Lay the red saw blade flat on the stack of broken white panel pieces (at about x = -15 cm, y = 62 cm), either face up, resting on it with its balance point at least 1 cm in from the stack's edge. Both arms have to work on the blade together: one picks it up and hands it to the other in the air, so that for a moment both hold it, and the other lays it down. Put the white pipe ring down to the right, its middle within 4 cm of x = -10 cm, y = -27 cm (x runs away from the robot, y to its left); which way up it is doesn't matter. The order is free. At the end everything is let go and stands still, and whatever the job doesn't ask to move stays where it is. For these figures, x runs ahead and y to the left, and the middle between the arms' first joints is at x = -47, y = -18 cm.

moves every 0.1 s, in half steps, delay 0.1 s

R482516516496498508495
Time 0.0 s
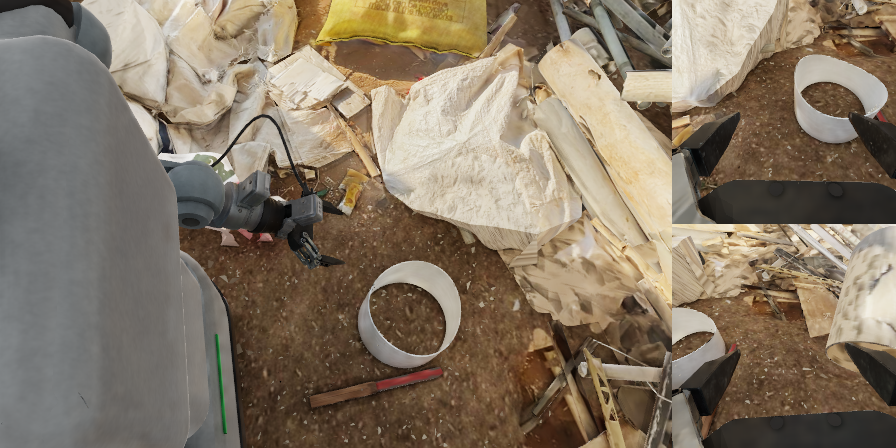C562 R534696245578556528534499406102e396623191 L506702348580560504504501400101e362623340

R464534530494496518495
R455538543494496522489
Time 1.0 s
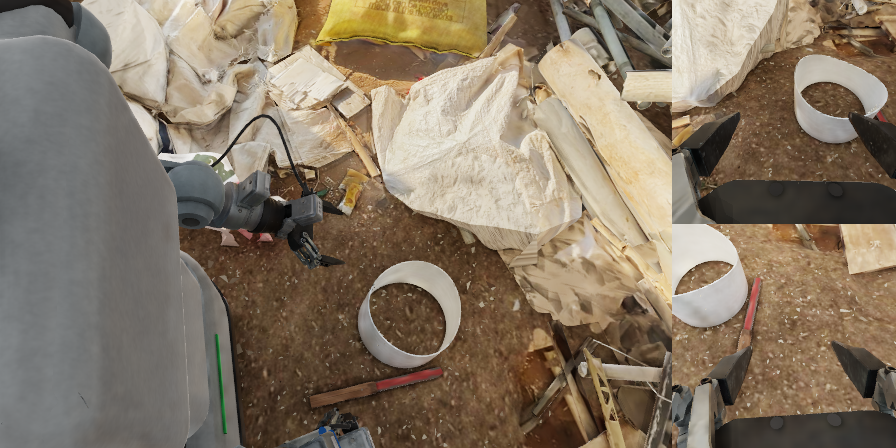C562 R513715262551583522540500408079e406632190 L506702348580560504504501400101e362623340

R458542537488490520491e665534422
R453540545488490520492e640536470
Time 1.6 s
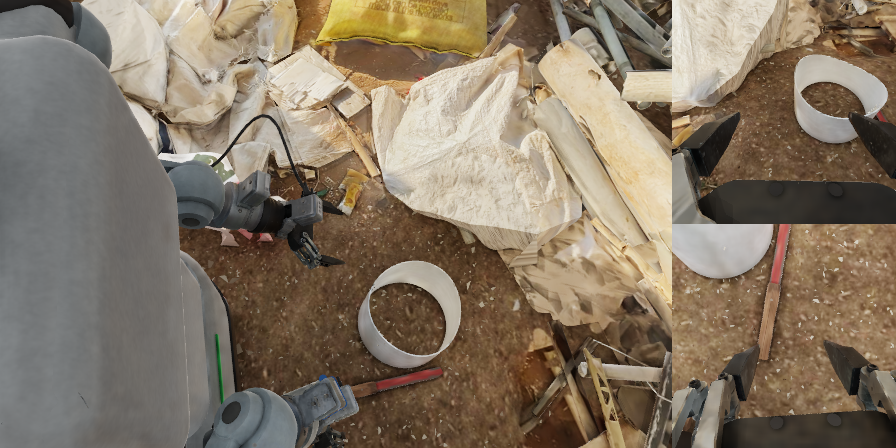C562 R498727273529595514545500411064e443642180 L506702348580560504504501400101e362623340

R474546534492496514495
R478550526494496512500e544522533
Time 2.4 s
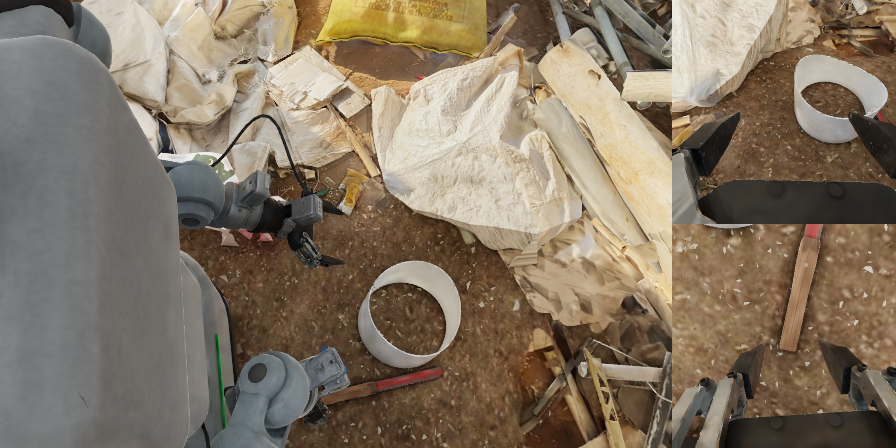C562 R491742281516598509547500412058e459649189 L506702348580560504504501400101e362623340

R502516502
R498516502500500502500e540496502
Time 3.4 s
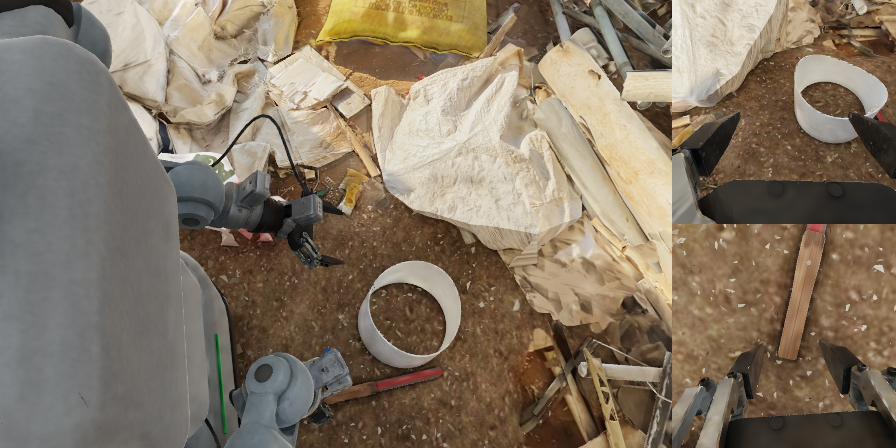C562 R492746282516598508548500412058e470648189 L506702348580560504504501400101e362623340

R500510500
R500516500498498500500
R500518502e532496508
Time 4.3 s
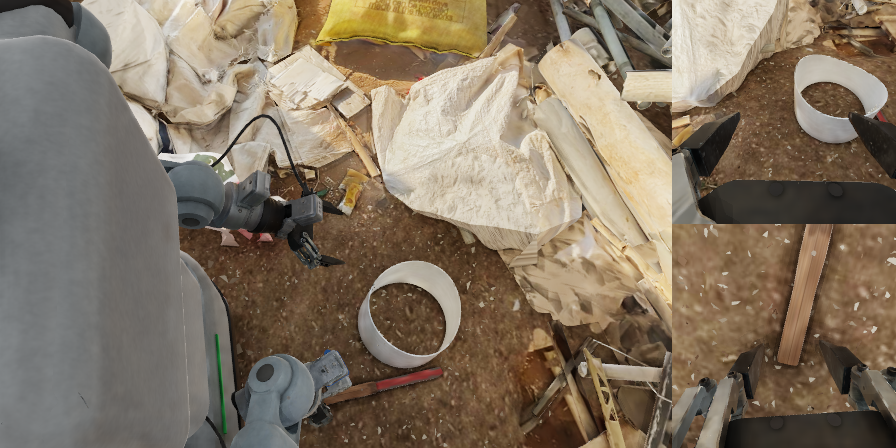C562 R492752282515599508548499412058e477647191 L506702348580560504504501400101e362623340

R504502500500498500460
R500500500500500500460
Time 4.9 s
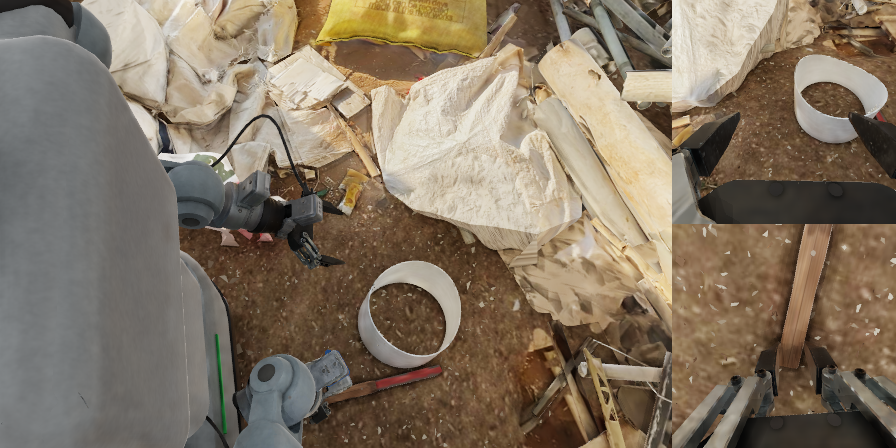C562 R492752282515599508549499413026e479646191 L506702348580560504504501400101e362622341

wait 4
R504482510500488500490 L498498500500510502500
R508466520500478500490 L496496498500520502500
R520446532502468500490 L494490504502528504492
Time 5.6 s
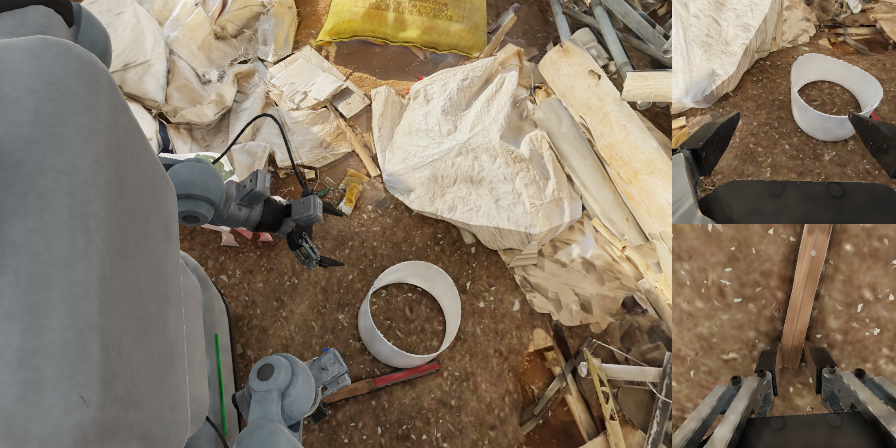C562 R492749283514599508555499416026e481646191 L506702347580560499497501400101e362622345

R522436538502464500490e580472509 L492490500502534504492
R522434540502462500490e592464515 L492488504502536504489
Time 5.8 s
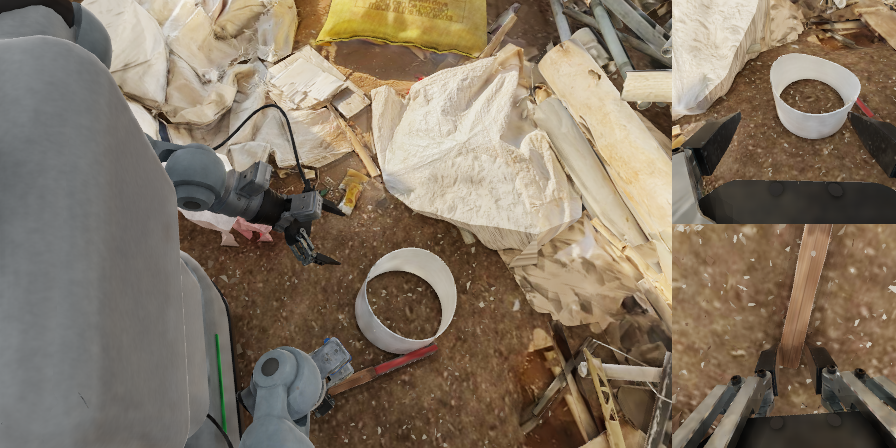C562 R493745285513599509562499422026e485644192 L505701347578561491489501401098e363620351

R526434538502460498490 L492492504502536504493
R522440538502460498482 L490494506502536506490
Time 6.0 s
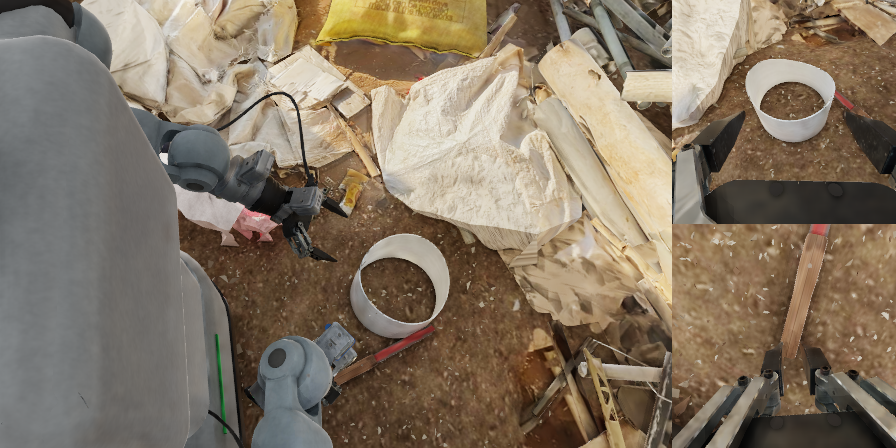C562 R496737290511599512575500434000e495640193 L504700346575563479472501404090e365617362

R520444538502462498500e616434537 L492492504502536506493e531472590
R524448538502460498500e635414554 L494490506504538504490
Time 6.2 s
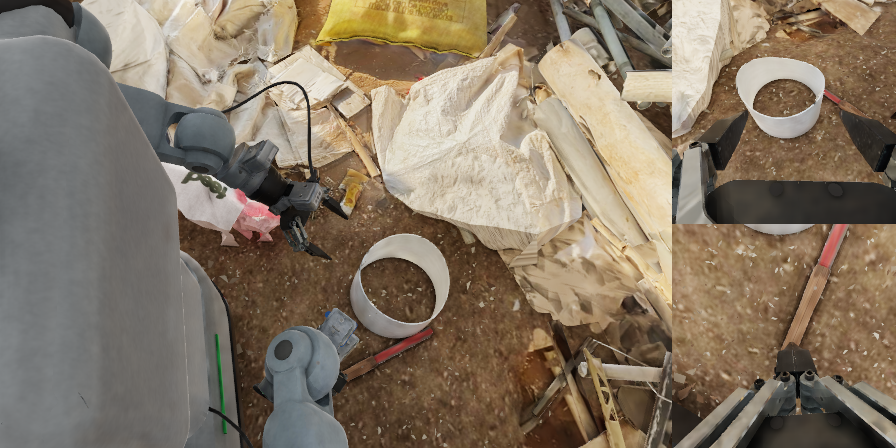C562 R496734292509599513581500442000e502637196 L503699346571564471463500407087e367615368

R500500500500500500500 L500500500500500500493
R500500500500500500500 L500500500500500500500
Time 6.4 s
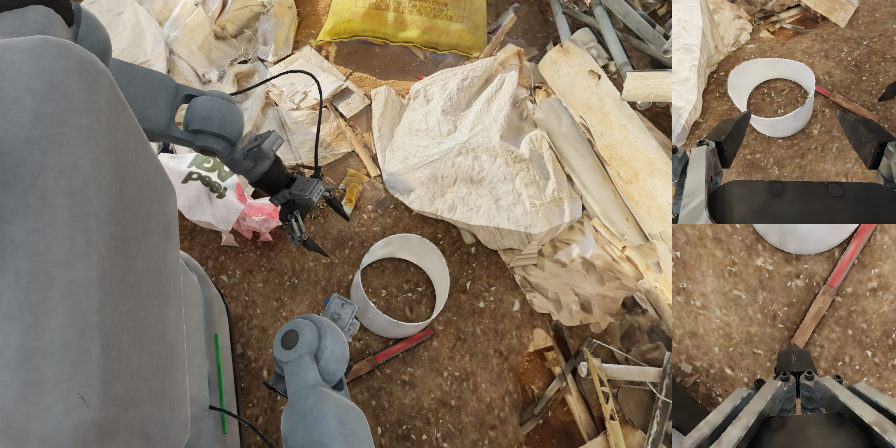C562 R499729296510598516585500447000e513630200 L504698348569565468457502410080e369613374

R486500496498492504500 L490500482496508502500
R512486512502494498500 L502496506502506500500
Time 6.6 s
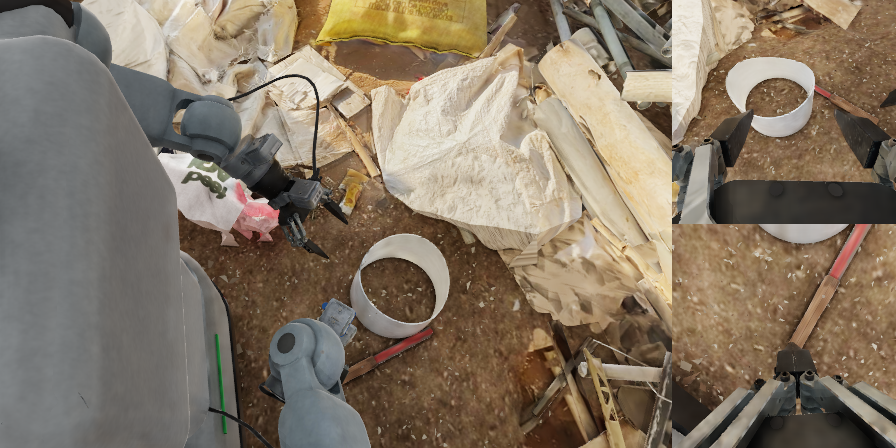C562 R496731294507599514586501449000e513630200 L503699345568565465454499411079e369613374

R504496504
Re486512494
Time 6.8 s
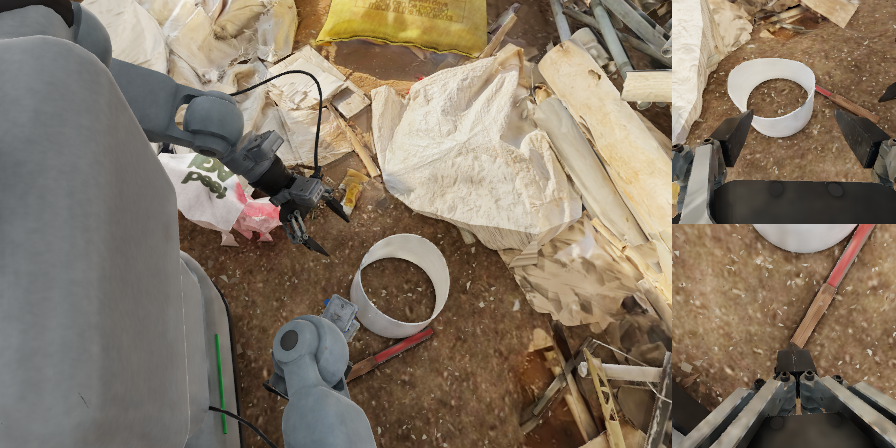C562 R497730295507599515587501450000e514629200 L503698346567565464453500412079e369613375

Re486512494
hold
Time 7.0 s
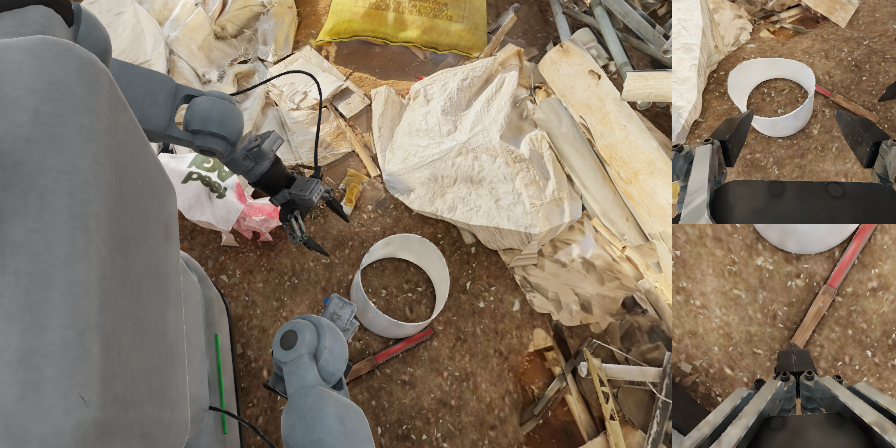C562 R497730295507599515587501450000e513630200 L503698346567565464453500412079e369613375

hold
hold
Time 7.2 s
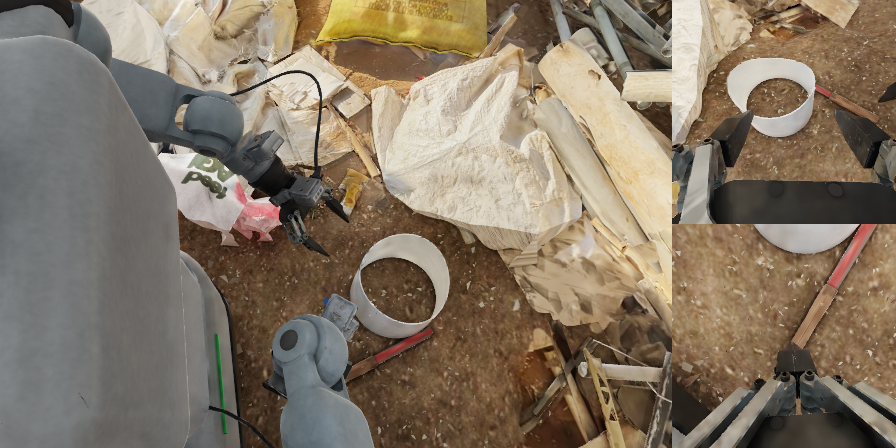C562 R497730295507599515587501450000e513630200 L503698346567565464453500412079e369613375

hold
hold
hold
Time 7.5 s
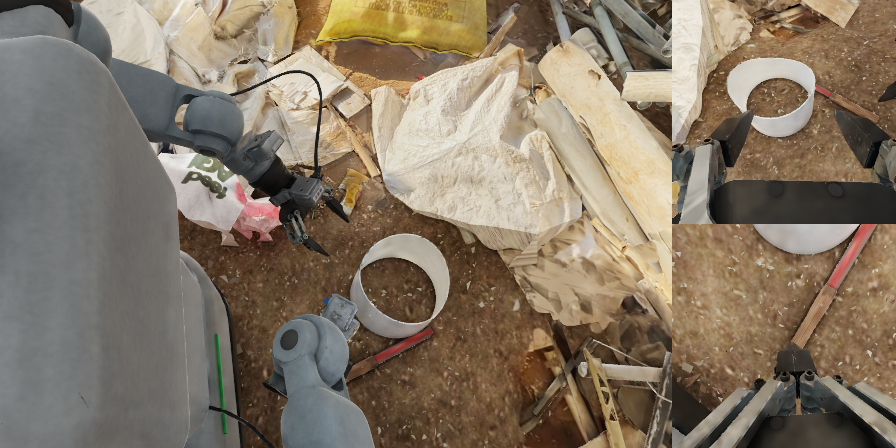C562 R497730295507599515587501450000e512630199 L503698346567565464453500412079e369613375

hold
hold
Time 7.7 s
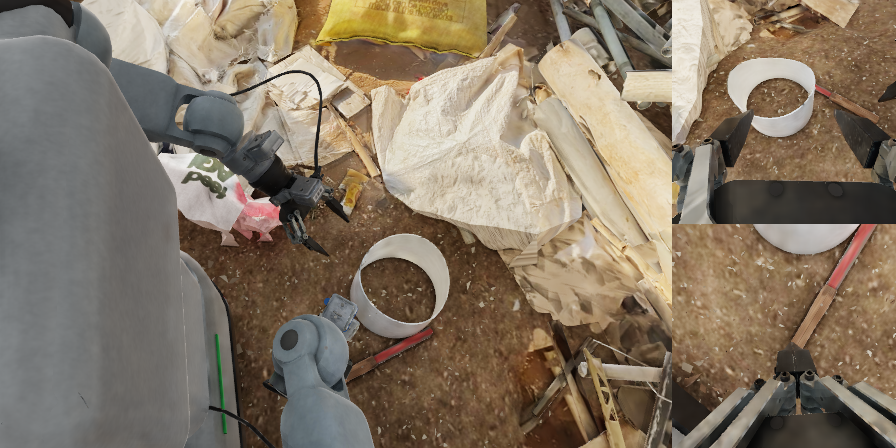C562 R497730295507599515587501450000e512631199 L503698346567565464453500412079e369613375

R498508496502510498525
R496514492504522498525
R490522486504532498540e492506496
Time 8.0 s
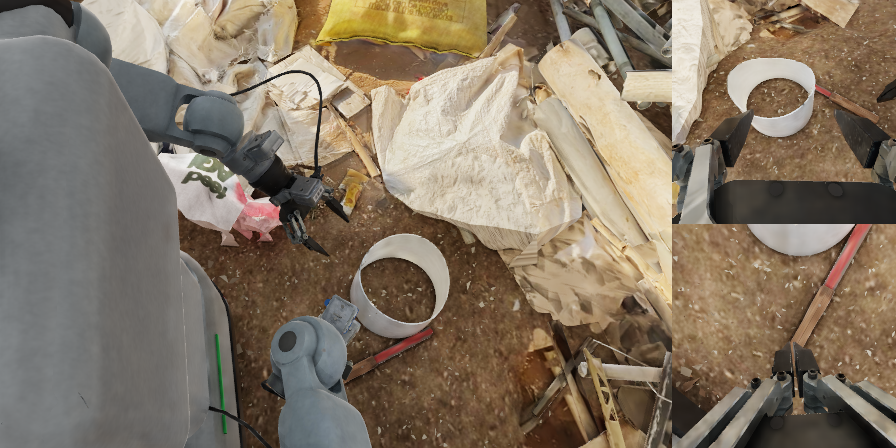C562 R497731295509598516584501446012e511631199 L503698346567565464453500412079e369613375

R492524486504536496532e490508500
R490528484504536494526
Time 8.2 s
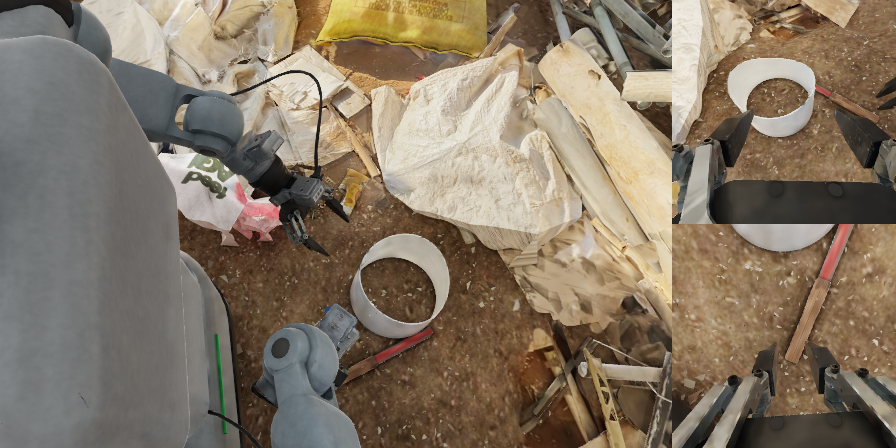C562 R497733294514598516575501433043e509633198 L503698346567565464453500412079e369613375

R488530484504538494513
R488530482504540496505
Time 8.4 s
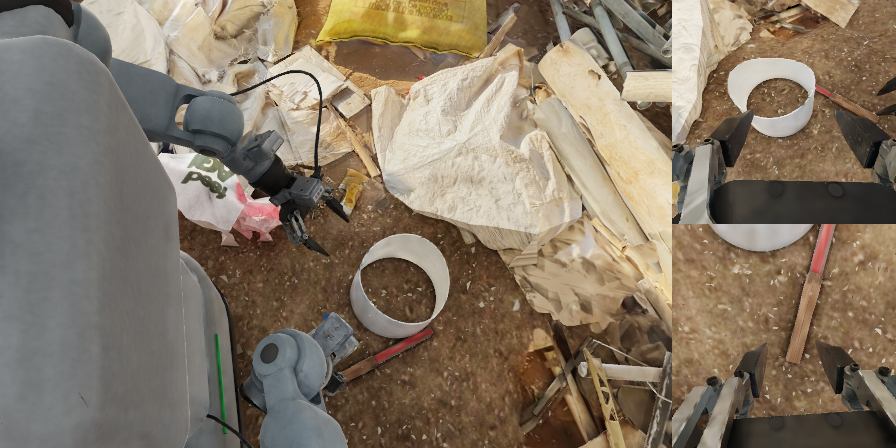C562 R496735293517597516568500426052e507634197 L503698346567565464453500412079e369613375

R492530484502538494500
R494520490500522498500
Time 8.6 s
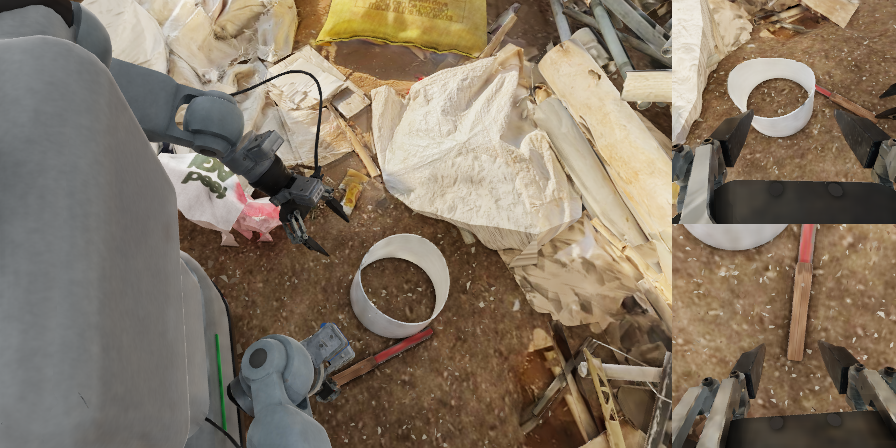C562 R496738291521597515556500417055e503637196 L503698346567565464453500412079e369613375

R492518496500510500500
R502518498502506498500
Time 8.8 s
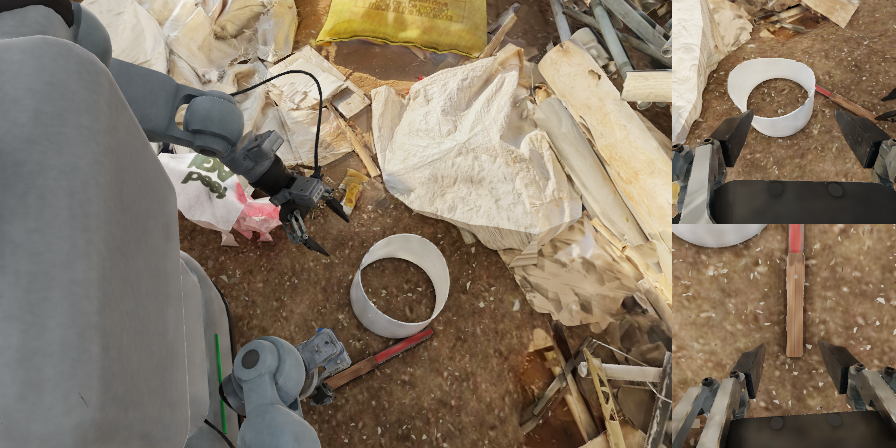C562 R495740290523596513551500414055e500639197 L503698346567565464453500412079e369613375

R496522498502506500500
R496520496
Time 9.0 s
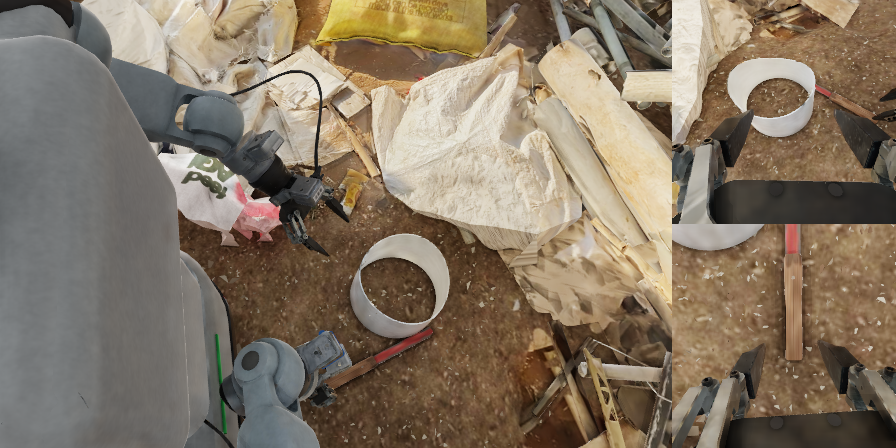C562 R495742290524596513549500413055e499640197 L503698346567565464453500412079e369613375

R496518498500504500500
R498516498500506498500
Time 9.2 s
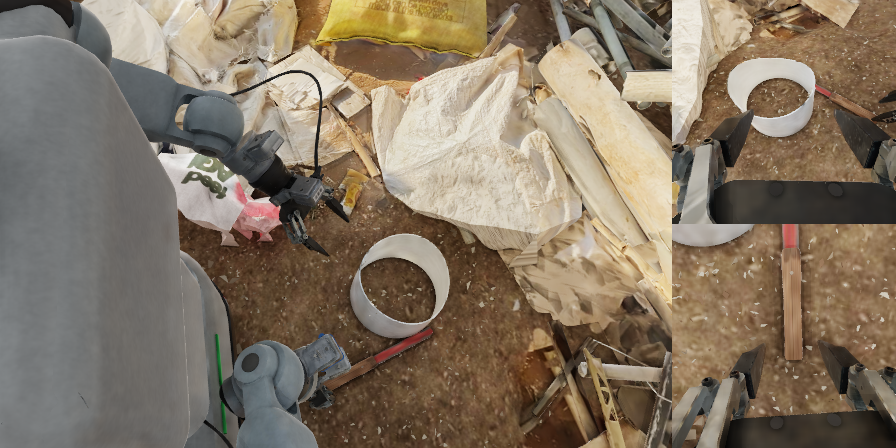C562 R495743289524596513548500412055e498640197 L503698346567565464453500412079e369613375

R496516498
R496514498
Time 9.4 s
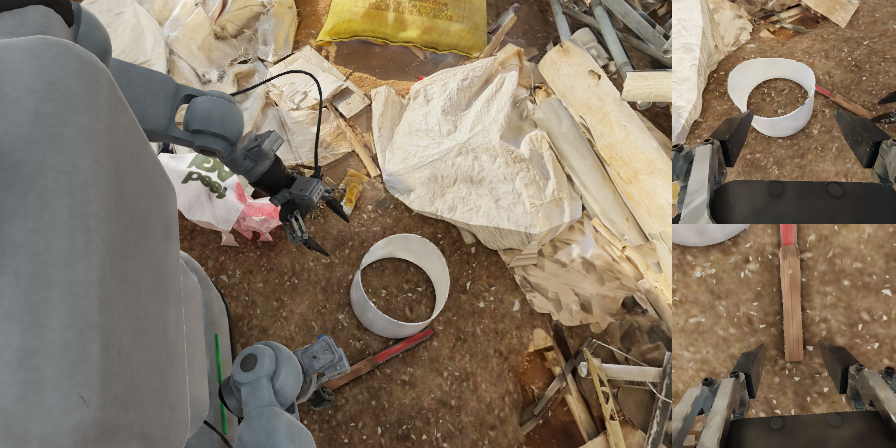C562 R495745289525596513546500411055e498641197 L503698346567565464453500412079e369613375

R498508500
R498504502e490506500
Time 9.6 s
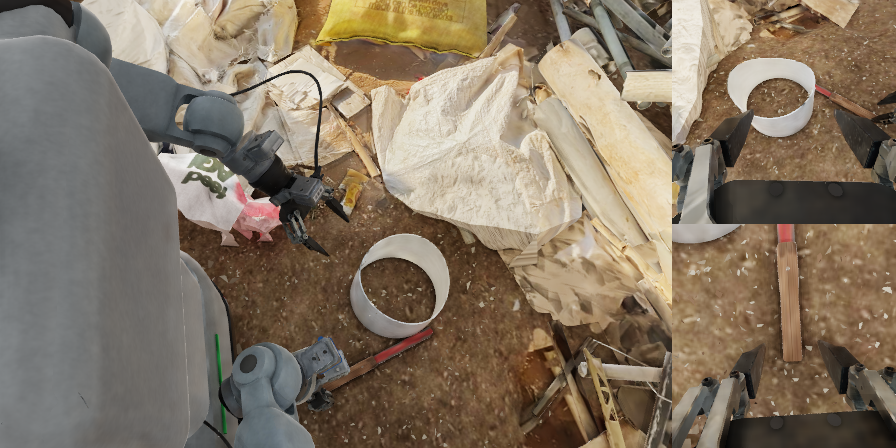C562 R495746289525596512546500411055e497641197 L503698346567565464453500412079e369613375

Re492504498
hold
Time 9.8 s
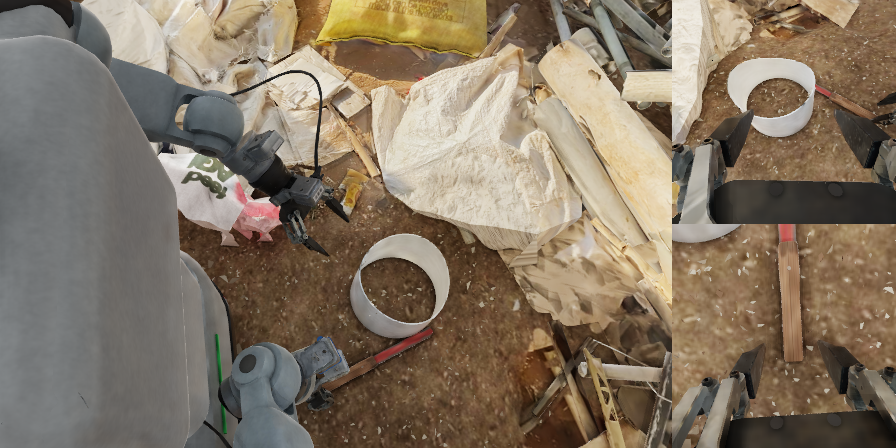C562 R494746289525596513546500411055e496641197 L503698346567565464453500412079e369613375

hold
hold
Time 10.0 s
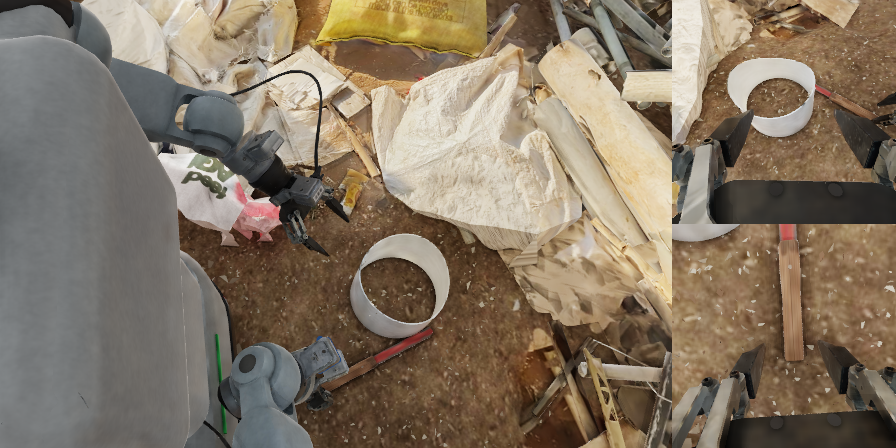C562 R494746289525596513546500411055e496642197 L503698346567565464453500412079e369613375

R500510498500502500500
R502518498
R500520498500504500500
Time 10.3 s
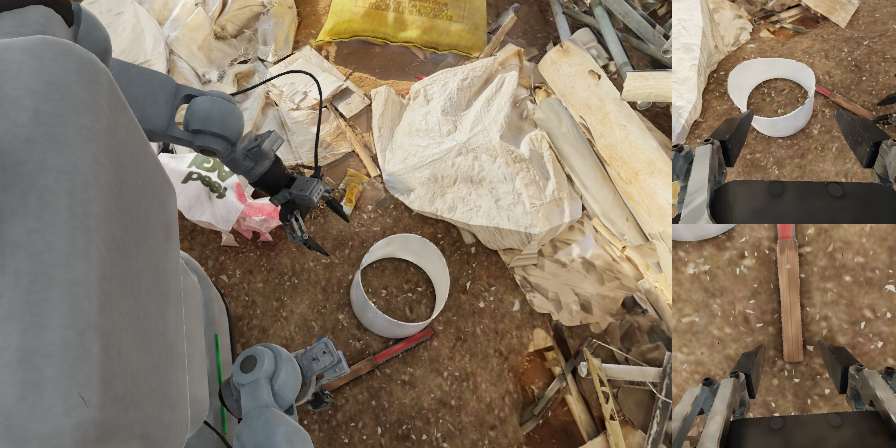C562 R494747289525596512546500411055e496642197 L503698346567565464453500412079e369613375

R500512500
R500510502
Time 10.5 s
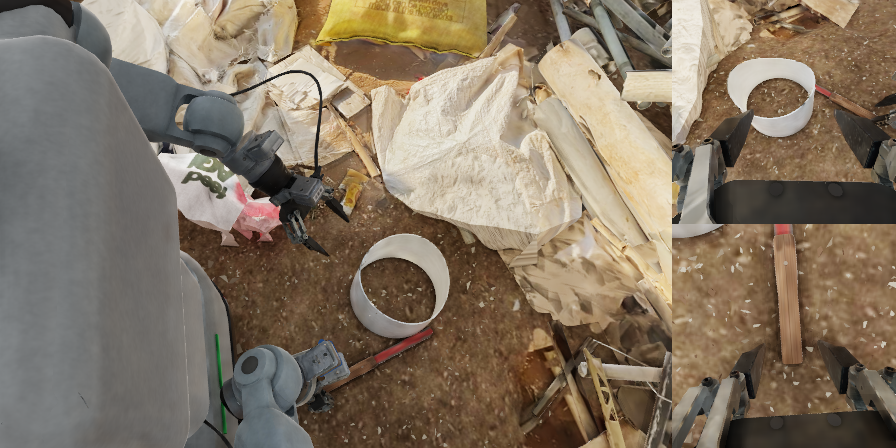C562 R494749288525596512544500410055e495642197 L503698346567565464453500412079e369613375

R502512502
R502514500
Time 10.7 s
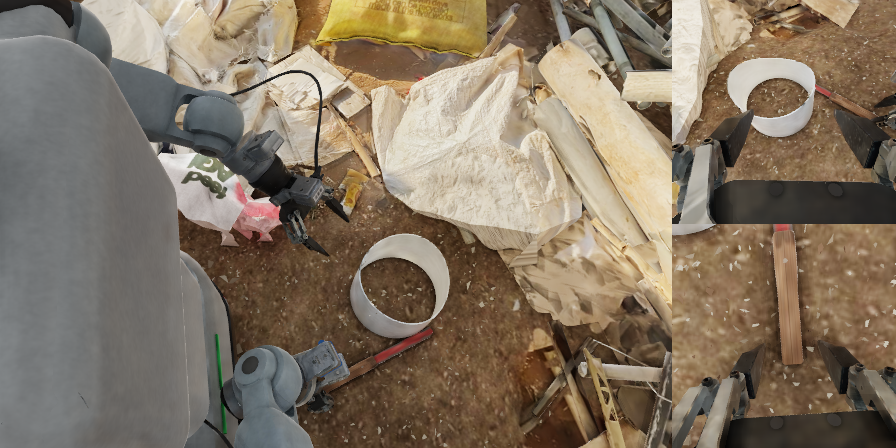C562 R495750289525596512544500410055e495642198 L503698346567565464453500412079e369613375

R500516500500502502500
R498512500
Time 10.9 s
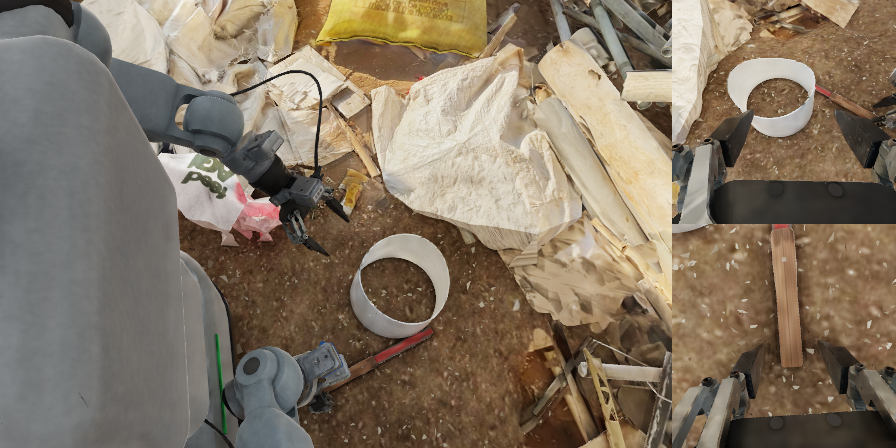C562 R495751288525596512544500410055e495643198 L503698346567565464453500412079e369613375

R500504502500502500460
R500500502500502500460
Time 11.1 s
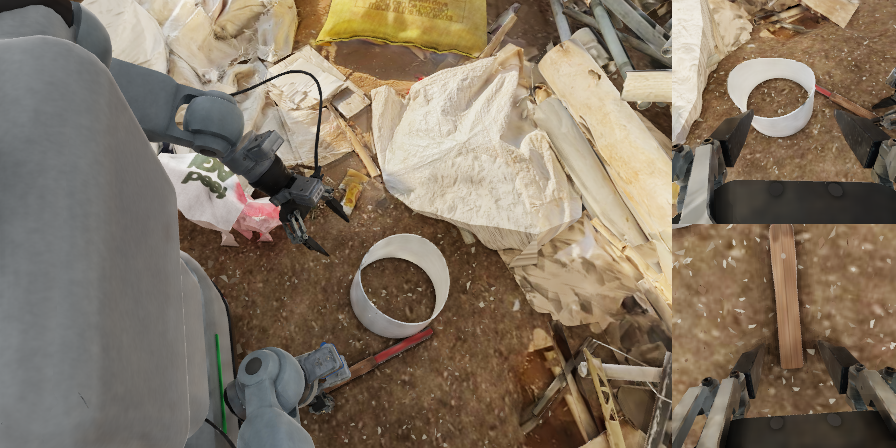C562 R495752288524596512544500410045e495643198 L503698346567565464453500412079e369613375

R500500502500500500460
R500500500500500500474
